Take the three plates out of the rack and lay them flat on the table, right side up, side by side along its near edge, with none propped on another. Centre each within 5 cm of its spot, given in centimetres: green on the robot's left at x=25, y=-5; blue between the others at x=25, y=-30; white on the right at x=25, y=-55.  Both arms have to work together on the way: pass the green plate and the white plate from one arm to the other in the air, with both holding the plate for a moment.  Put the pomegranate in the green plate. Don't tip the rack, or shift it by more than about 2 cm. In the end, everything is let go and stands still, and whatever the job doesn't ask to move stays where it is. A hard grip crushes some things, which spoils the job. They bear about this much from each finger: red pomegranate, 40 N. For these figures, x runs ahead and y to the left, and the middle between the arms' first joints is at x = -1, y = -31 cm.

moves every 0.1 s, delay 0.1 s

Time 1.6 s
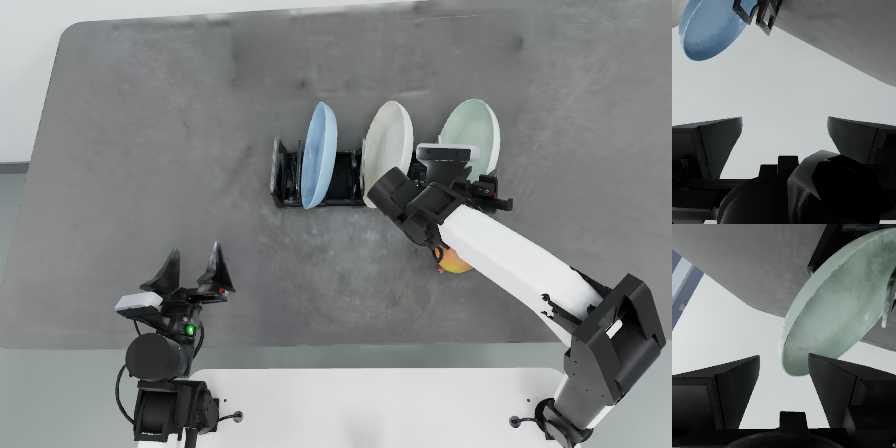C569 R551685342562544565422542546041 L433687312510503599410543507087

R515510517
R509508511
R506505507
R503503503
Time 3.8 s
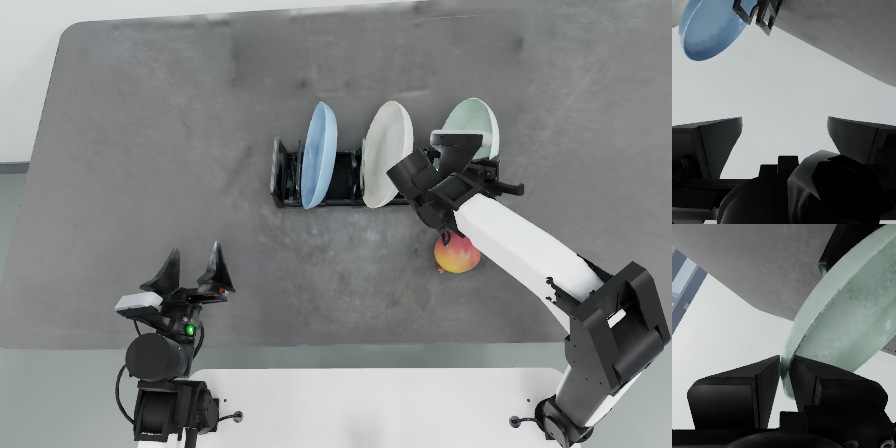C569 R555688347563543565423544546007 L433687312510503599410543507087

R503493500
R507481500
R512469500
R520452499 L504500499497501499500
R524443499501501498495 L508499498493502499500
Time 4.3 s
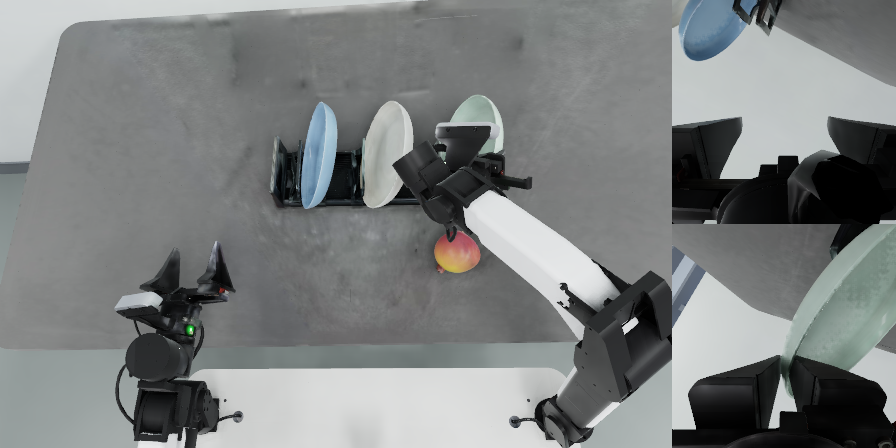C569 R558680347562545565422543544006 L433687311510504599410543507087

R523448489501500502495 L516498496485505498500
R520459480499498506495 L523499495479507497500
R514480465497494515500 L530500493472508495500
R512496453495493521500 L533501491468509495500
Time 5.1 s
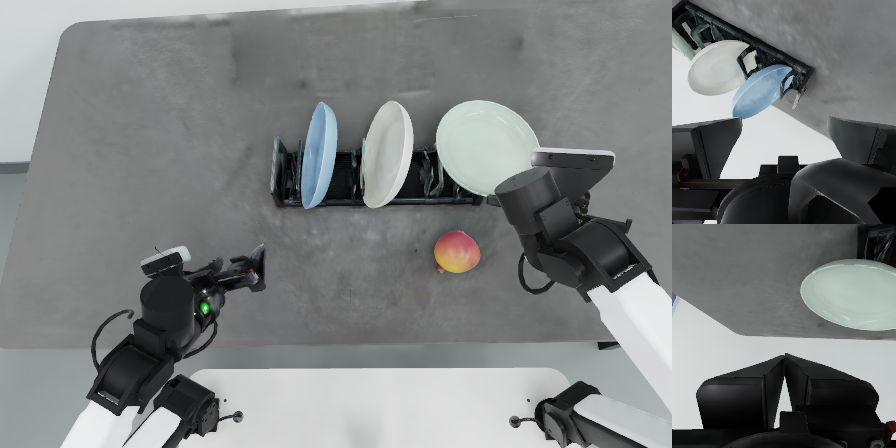C569 R569665322537565567408516535000 L453683306532554578415552499087

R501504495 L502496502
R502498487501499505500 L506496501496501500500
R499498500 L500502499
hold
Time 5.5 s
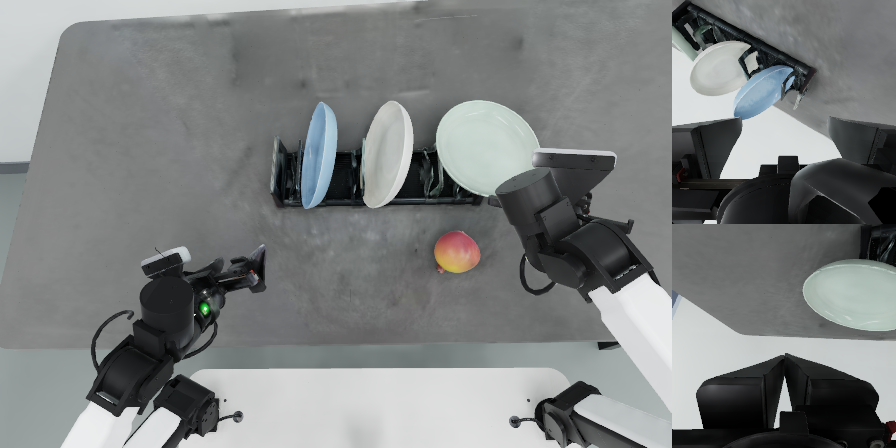C569 R569666322537565567408517535000 L453683306532555577415552499087

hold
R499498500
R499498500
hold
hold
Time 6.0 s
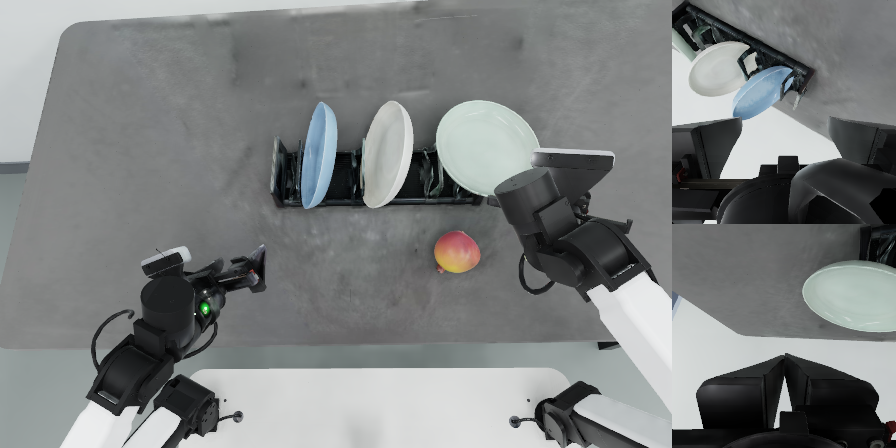C569 R569666322537565566408517535000 L453683306532555577414552498087

hold
R500503503499500505540
R502507505498500508540
R505516509496501516528
R506523513494501523509
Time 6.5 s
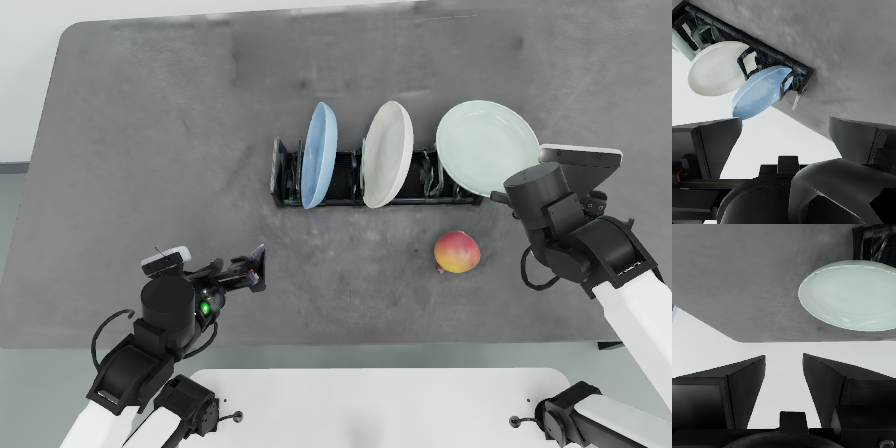C569 R570668323532569565407509536035 L453683306531555577414551498087

R507529517493501531500
R507532520492501535500
R506533521492501537500
R505533521492500538500
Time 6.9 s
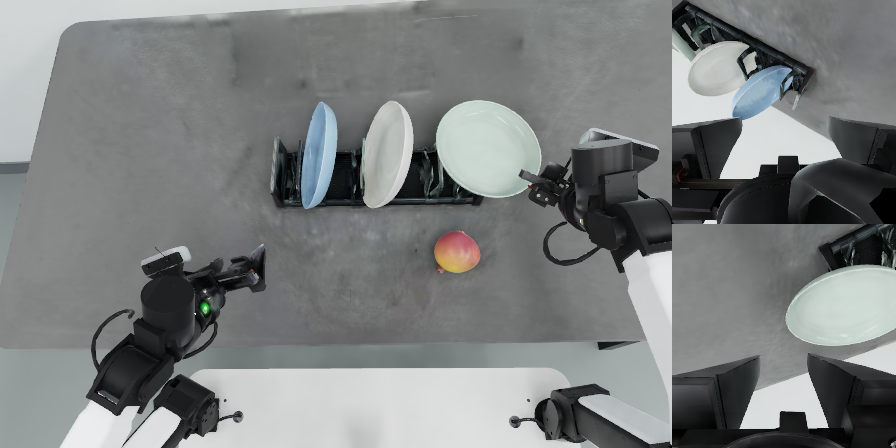C569 R575680329505582557413476542039 L453683306531555577414551498087

R505532521492500538500
R504531521493500537500
R499531522495500531500
R495530522496501526500
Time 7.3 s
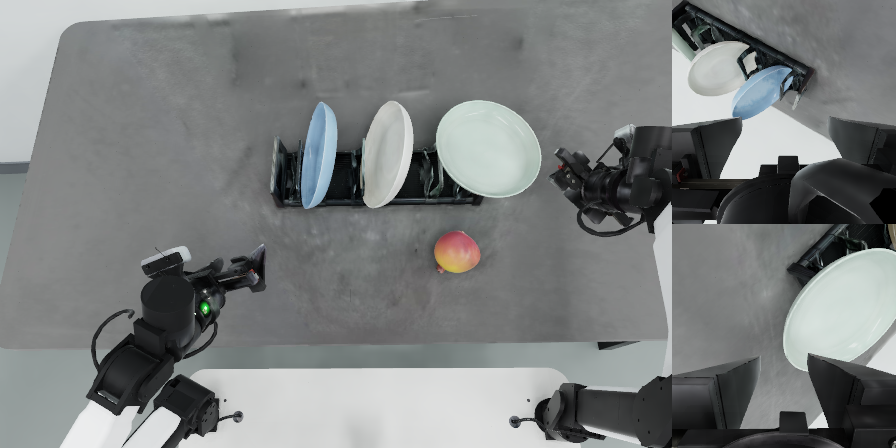C569 R579695338463580547437441551039 L453683306531555577414551498087

R489528521498500516500
R486527520499500509500
R485521516501500504500
R488517513
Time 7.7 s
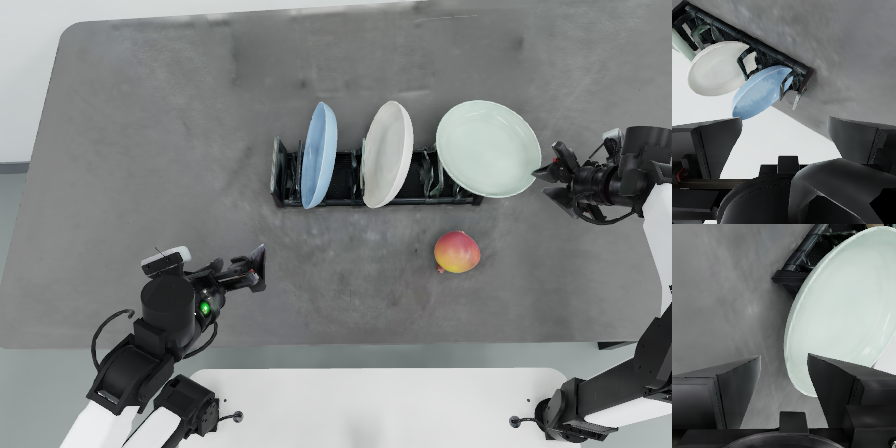C569 R575705344452576545447434554039 L453683306531555577414551498087

R492510509
R495507506
R499504503
R500503502
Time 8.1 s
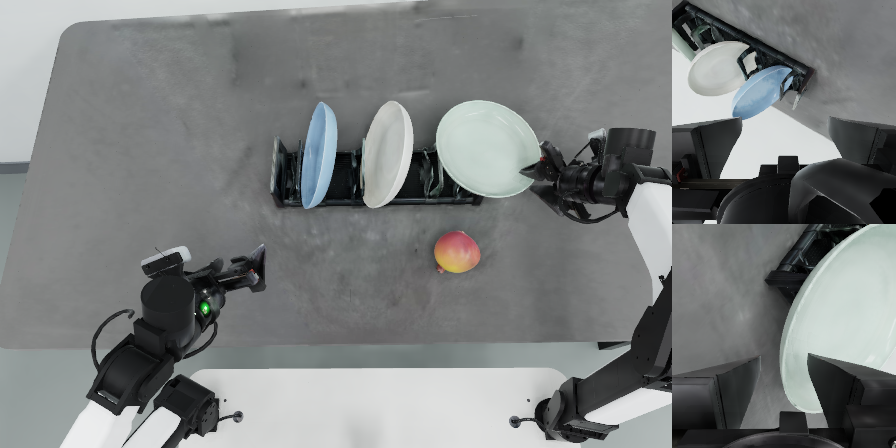C569 R572709347451574546448433553039 L453683306531555577414551498087

R500502501
hold
hold
hold
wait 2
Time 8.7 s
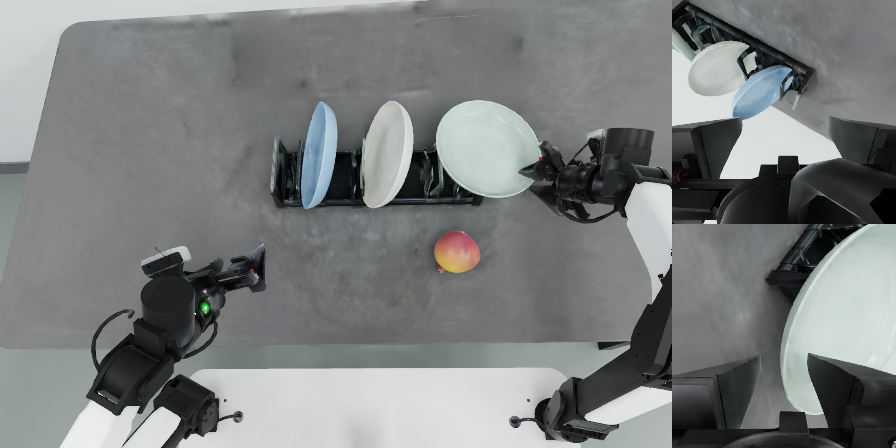C569 R572709347452574546448433553039 L453683306531555577414551498087

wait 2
R500500500500499500461
R500500500500499500461
R500499500500500500476
R500499500500500500495
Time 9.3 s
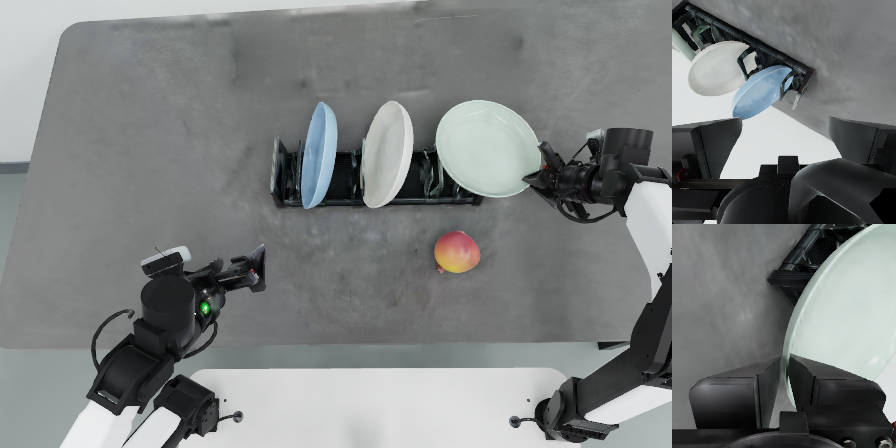C569 R572710347452575546447433553006 L453683306531555577414551498087

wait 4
R500496500
R500493500
R500484500
R500476500
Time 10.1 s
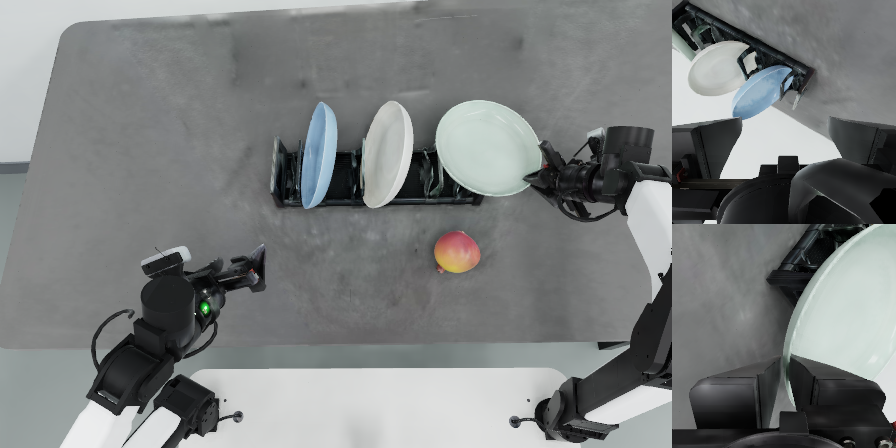C569 R572709347452575545447434553005 L453683306531555577414551498087

R497469494501498501496
R496467487501497501496
R492473473501495500496
R489479463501493499496
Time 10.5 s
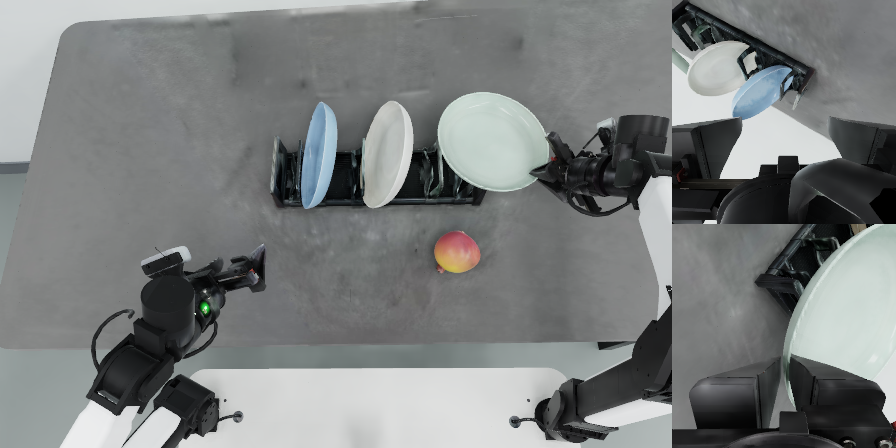C569 R572697343452576545445435551005 L453683306531555577414551498087

R486488452501490499496
R485494447501489498496
R484495445501488498496 L505500499497502499500
R483494446502488498496 L509500498493503498500
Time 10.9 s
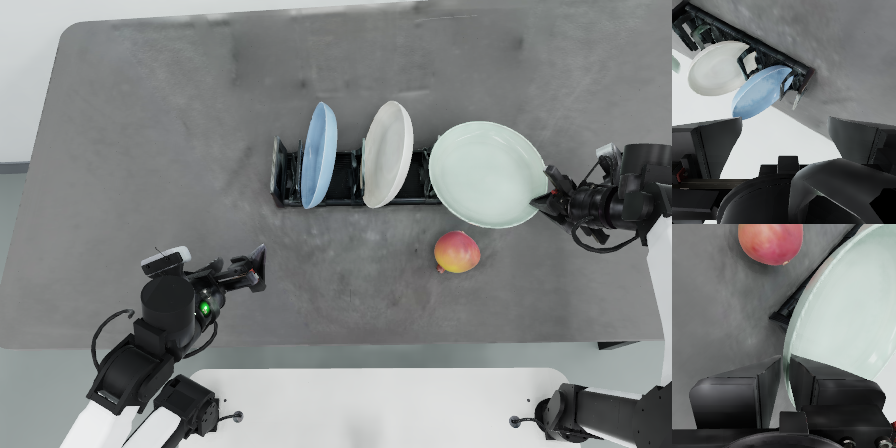C569 R568694326451577541437437545005 L453683307531555577414551498087

R476495452502488499496 L519500494484506497500
R470495458501488499496 L527500491476508496500
R461496470501489498496 L535501488469511495500
R454497478501490497496 L538502485464512494500
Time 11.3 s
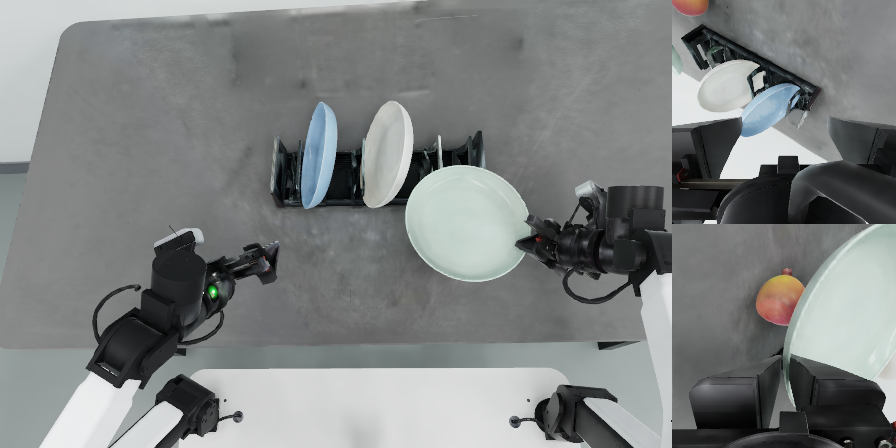C569 R558692309448579534428439533005 L461681306538569561415553493087

R447497487501492498496 L538505484465511494500
R444496493502493498496 L536507484468510494500
R449496496502494499496 L529511487476508496500
R454494499502495499496 L524512490483506497500
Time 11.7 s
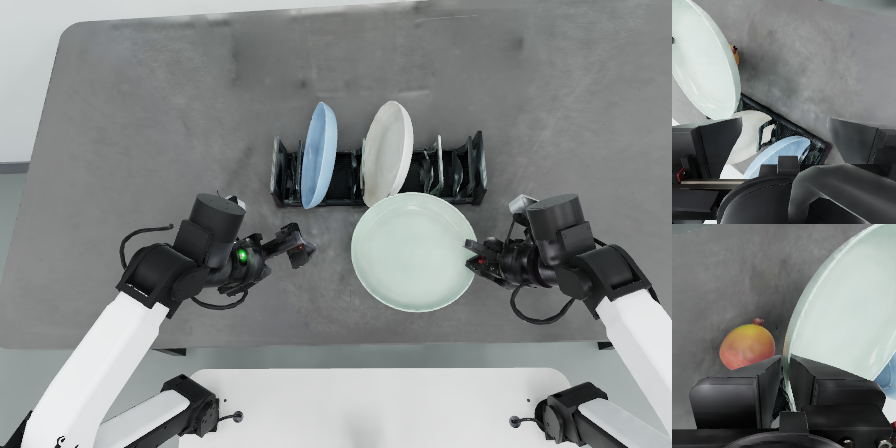C569 R537692302448581526421443521005 L475682302549584524417553482087

R467494500502498500496 L515511494491503498500
R477494501502499501496 L509509497496501499500
R489495502 L504505498
R495495503 L501503498
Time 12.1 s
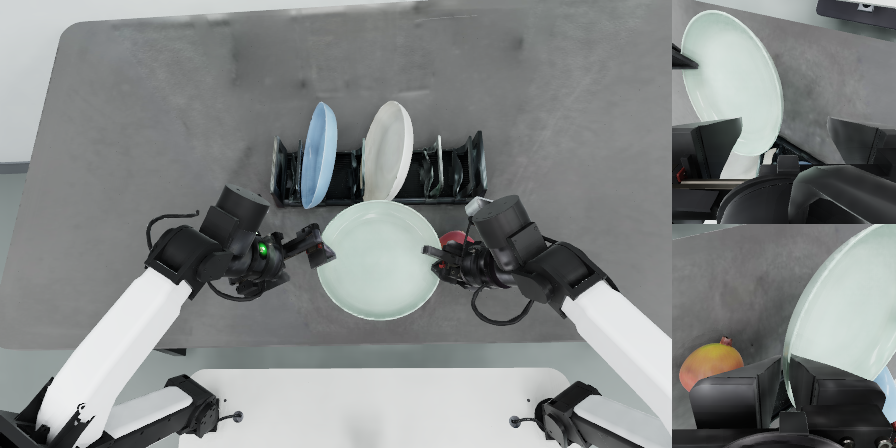C569 R526692301449583524418445516005 L480685301551585513417553480087

R498495503 L499502498
R498495502 L499502498
R498496502 L499502498
R498496502 L500502498
R498496502 L500502497
R498496502 L500501498
R498496502
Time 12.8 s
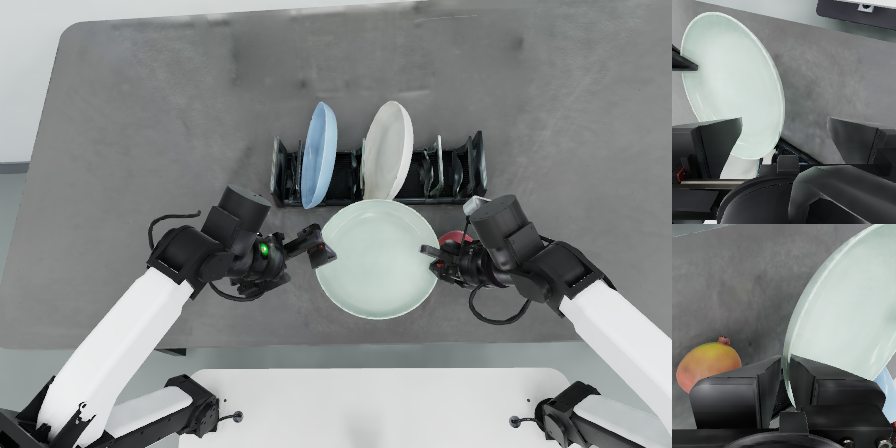C569 R525692302449583524418445516005 L480686301551585513417552480087

R499496501
R499497501
hold
hold
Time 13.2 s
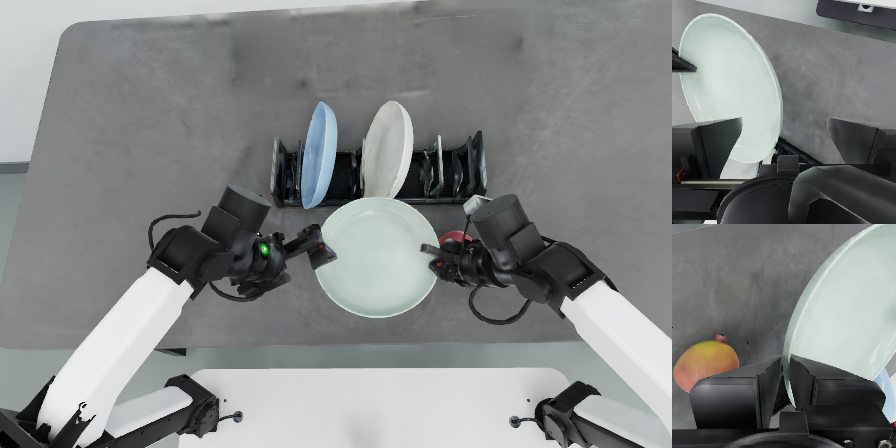C569 R525691302448582525419444516005 L480686301551585513417552480087

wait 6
L503504500500500500460
L507507501500500501460
L509508503501500501460
L509508505501499501460
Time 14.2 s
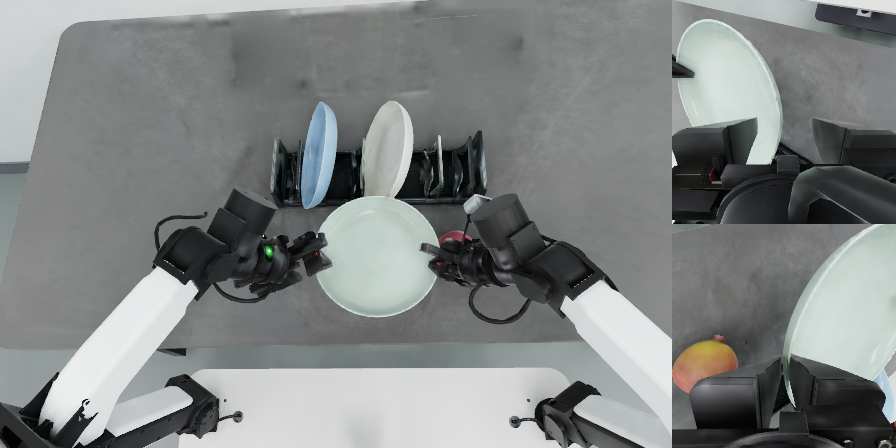C569 R525691302448582525419443516005 L483688300551585511417552480041

L505504504501499501460
L502501503502499500475
L500499503502499500495
L500499503
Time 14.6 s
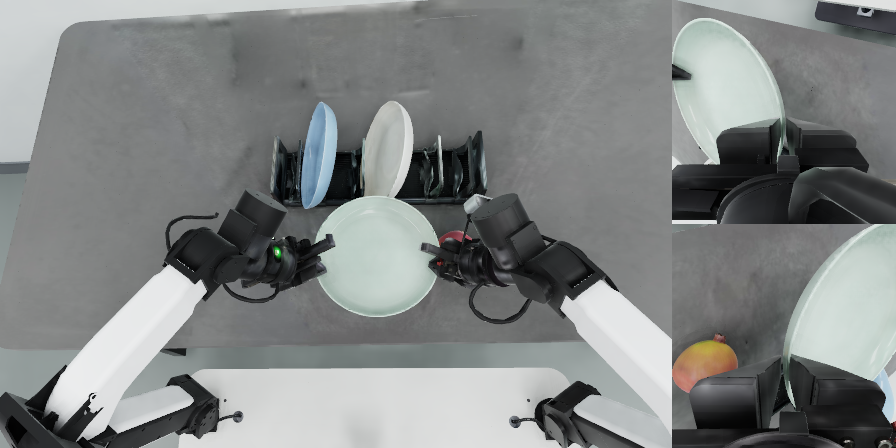C569 R525691302448582525419443516005 L484689300550586511417551480005

L500499503
L500499503
L500499503
L500499503
L500499503
L500499503
L500500503
L500500503
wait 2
R500500499500500500540
R501499498500500500540
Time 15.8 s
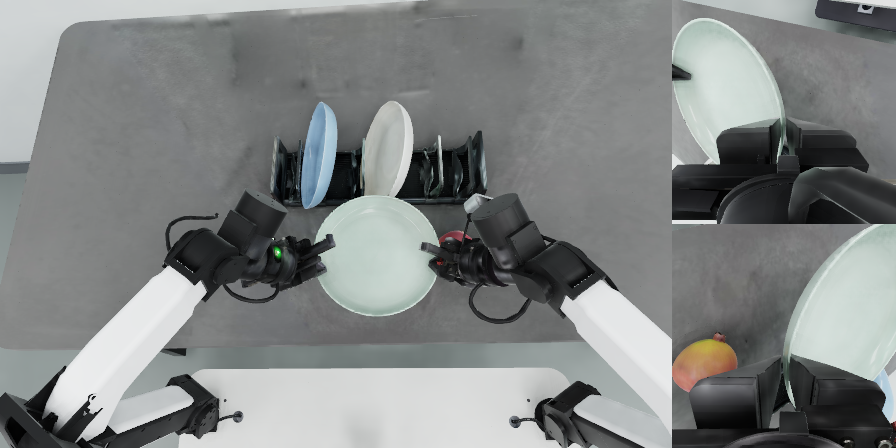C569 R525690302448581526419443516010 L484689301550586512417551480005

R505494497500500500540
R511490496500501499540 L501499496
R524488493498502498540 L494501495
R534488491497503497524 L486503495498500499496
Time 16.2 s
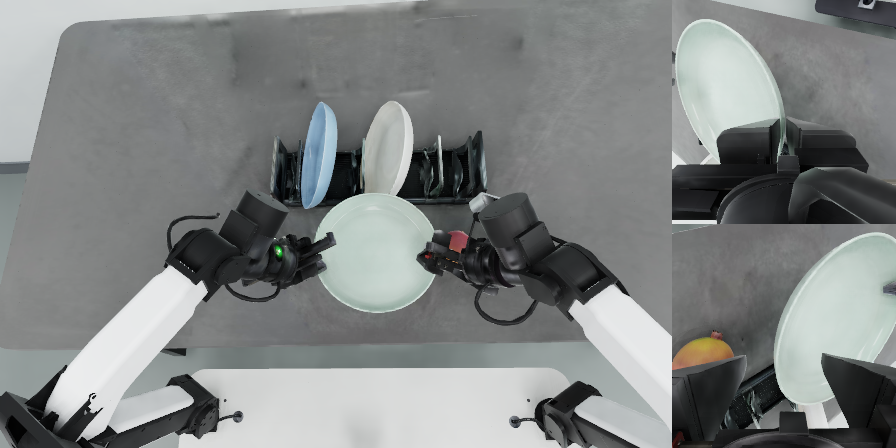C569 R528685301446580527421441517080 L483690301549586514416551480005

R548494488496505497508 L469508495498498500496
R556500487495506498500 L457511493499498500496
R562507486494508498500 L444515491499497501496
R564511484493507498500 L438516490499497500496
